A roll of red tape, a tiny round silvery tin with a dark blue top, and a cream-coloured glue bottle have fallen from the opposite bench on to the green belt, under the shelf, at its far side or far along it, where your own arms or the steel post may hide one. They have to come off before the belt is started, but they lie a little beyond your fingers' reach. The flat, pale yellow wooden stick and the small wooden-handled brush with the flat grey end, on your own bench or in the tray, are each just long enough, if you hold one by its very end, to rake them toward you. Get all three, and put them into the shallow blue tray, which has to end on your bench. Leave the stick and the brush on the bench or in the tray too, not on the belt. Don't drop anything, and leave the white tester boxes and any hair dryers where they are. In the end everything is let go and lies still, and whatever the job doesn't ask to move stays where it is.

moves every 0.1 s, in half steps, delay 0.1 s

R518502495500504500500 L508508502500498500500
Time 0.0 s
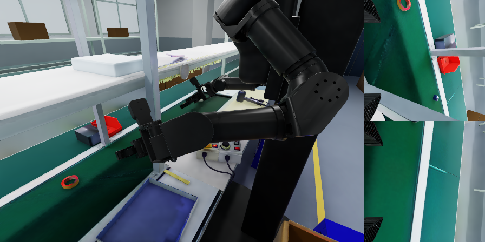C528 R498622547426559533539498592106e617555485 L456596379453557567581497559105e569535340

R536506491499506498500 L517518502500496500500
R567512480496512498490e559484490 L532534505499492498491e526478492
R588514478496516498490e576476484 L541544504496488498491e530470488
R618522465497518495482 L561560507495488496482
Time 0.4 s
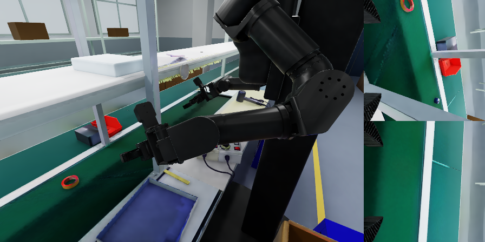C528 R510623545429559538547499588100e625552481 L461601380449558563577498564100e574533341

R633522459495522496487 L569568512498486497486
R644526458494524494482e592448452 L576578512498482497480e544480517
R647524458494526494487e590442465 L579582513498480497486e537476509
R646524457494522494482 L589586514497482495480
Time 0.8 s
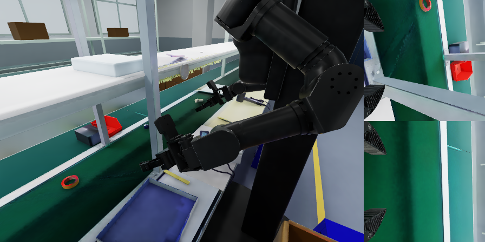C528 R536627538438562549562500579080e641544471 L474615382442560555569500573079e582529345

R644526453494524494487 L586586513497480495486
R645526459494524494484 L580578515498482497483e519494517
R639528458494522494489e556440485 L576570512498486497489e507494501
R632534465495518496489e551448508 L576560512498494497491
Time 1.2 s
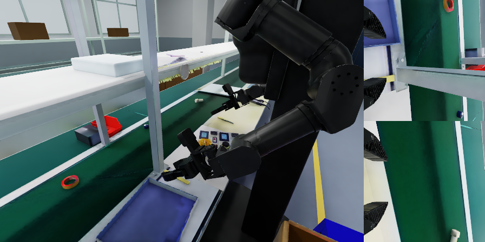C528 R564631531449565556574501567062e652533463 L489630384436562546559501581060e587528349

R618538461497508495494 L571552512500496496495
R599540464497504495500 L556538510e492498491
R583536472e517484518 L543528508e483498475
R557526484e517492534 L533520506
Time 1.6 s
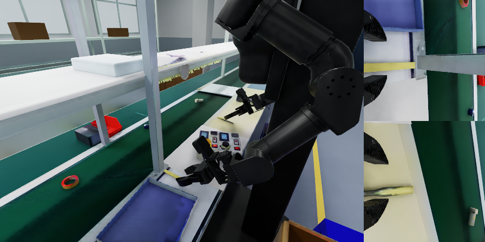C528 R583638525452566558578501563056e658527464 L500638385436563545557500582056e587528348

R538520486 L528516505
R516510491 L510506501e487498485
R507504496 L503502501e487498485
L501500502
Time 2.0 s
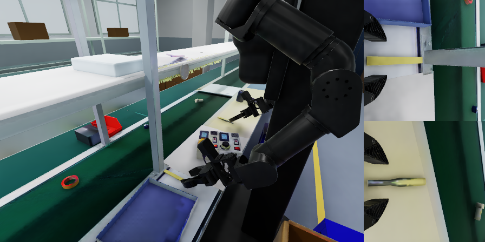C528 R588640523453567557577500564056e660526467 L503640386437563545558500582056e585528346

hold
hold
hold
R498516505500496500487 L498514505500498500487
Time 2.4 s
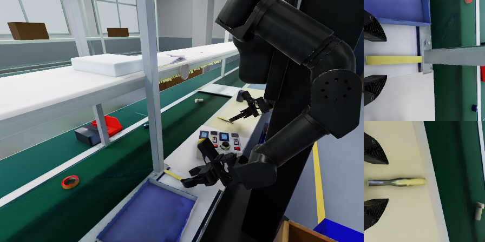C528 R588640523453567557577500564056e659526467 L503640386437563545558500582056e584528345

R497530511500494500487 L497528511500498500487
R497528511500496500487 L495526512501500502488e467520491
R497518506500500500493e494514531 L495518507501500502494e464512477
R499510503500500500460e500508528 L500510504500502500460
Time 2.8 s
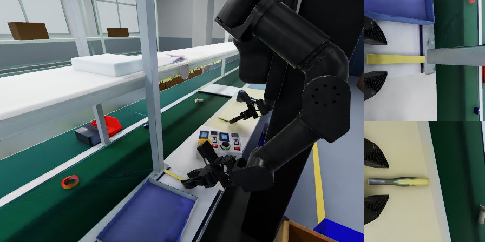C528 R588645525452567556576500565042e658529469 L503645386436563544557500582042e581531345

R497504499500498500460 L501504506500502500460
R499502498500500500469 L498500501500500500469
R498500501500500500488 L498500501500500500485
R498500501500500500488 L498500501500500500485
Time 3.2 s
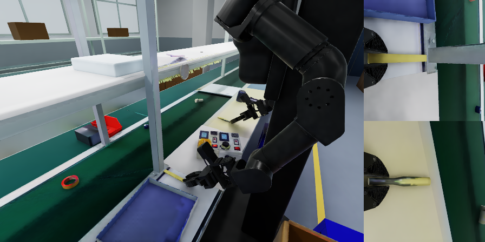C528 R588645525451567556575500566013e659528472 L503645387436563545557500582016e580530343

R497500499500500500488 L498500501500500500485
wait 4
R496480505 L499484489500496500490
R493460508 L500466479500490500490
R490444519504496500490 L502444462498484501490
R489440522506494499490 L501430453498482501490e509432447
R484448537518480492490 L491434455492490507490e488438438
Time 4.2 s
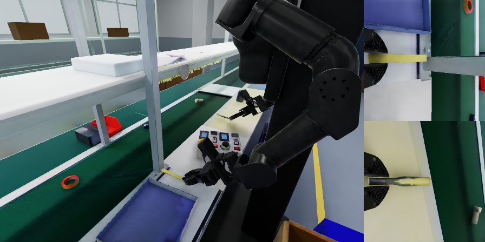C528 R585636527450566556574498567013e662525476 L502635380431563536547501588016e582524339

R480460546528468489490 L483444466487504510490
R477470561540456485490 L461460476477516516490
R474474572548448480490 L440470472465526524490
R474476579552444478490 L415474472456538532490
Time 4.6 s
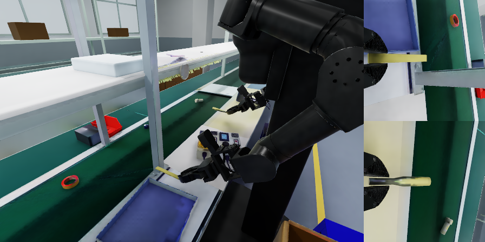C528 R580629538440557556549471582013e663522486 L494627374427560533555521581016e577517330

R472476580550442479490 L403478470451546535490e433502462
R472478580550442479490 L393476469448548538490
R473476582553442479490 L397478469446548538490
R472476580552444478490 L398478470445548536490
